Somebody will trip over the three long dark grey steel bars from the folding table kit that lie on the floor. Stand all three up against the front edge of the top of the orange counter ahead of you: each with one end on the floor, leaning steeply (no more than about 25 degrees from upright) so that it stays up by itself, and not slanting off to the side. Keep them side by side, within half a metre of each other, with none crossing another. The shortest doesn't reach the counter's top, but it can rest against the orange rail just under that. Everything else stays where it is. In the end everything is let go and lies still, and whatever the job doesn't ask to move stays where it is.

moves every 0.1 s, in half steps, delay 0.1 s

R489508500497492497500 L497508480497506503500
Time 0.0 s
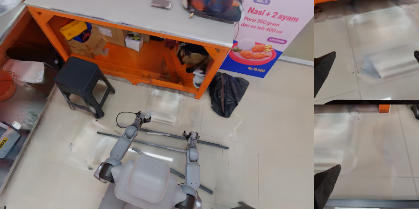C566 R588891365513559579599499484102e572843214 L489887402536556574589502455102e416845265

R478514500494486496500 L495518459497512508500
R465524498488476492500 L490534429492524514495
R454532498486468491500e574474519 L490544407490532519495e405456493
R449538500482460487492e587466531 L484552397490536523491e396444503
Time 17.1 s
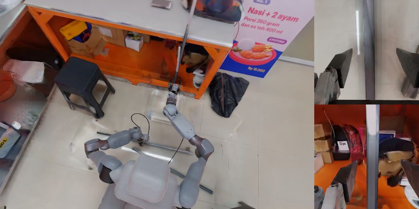C566 R545810443516515598599493485060e591799299 L485935343520598495479499402061e397825306

R484544373469472486500
R484552375471472485500e578496425
R485560377471474485500e566494427
R490564380472476487500
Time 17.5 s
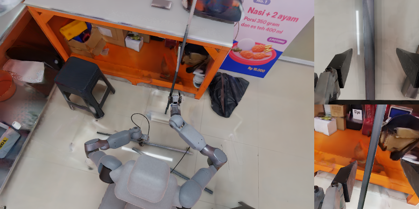C566 R544822417501537593598481506060e608797285 L485935343520598495479499402061e397825306

R493564383474476488500
R498568383474478488500
R498574383474478488500e548456445
R496574384474478488500e543450451
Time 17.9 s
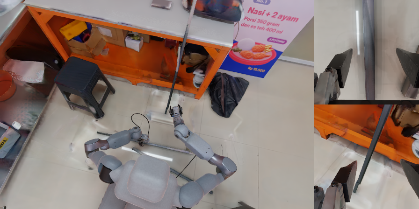C566 R543837394490554584594477526060e619792272 L485935343520598495479499402061e397825306

R502572388476480488500
R502574388476482488500
R504578387476482488500
R502578388477482490500e523462465
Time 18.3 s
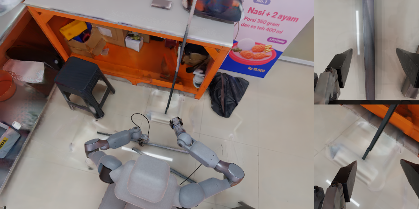C566 R544852371486569571587474542060e625785262 L485935343520598495479499402061e397825306

R504582387477482490500e519458471
R505580391479482489500
R508582392479484489500
R507584390477484490500
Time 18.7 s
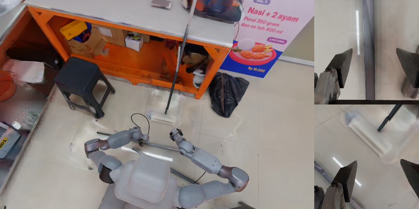C566 R545868349483580558579476556060e628780256 L485935343520598495479499402061e397825306

R505588389477484490500e507480491
R505588389477484492500e504480500
R508586392479482491500
R510588393479484491500
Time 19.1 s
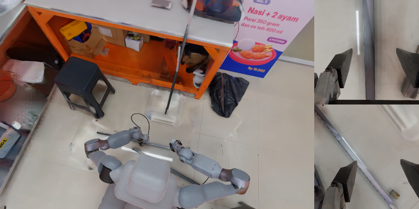C566 R546886328483589543570480569060e629779255 L485935343520598495479499402061e397825306

R509592394479486489500
R509594394477486490500e491506531
R507596396477484492500e487506546
R514596403479484489500
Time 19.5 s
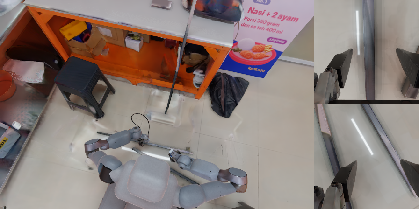C566 R547904306485595527561487578060e627782258 L485935343520598495479499402061e397825306

R513600405479484489500
R508602403479484489500
R509592422479486489500e462534568
R507582440481486490500e457528577
